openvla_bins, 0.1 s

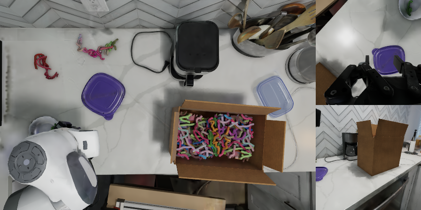R -237 102 720, -3 3 100, -76 -66 0, 55. Camera 967, 3 -3 -100

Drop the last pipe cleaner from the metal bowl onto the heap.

119 128 135 128 128 127 161
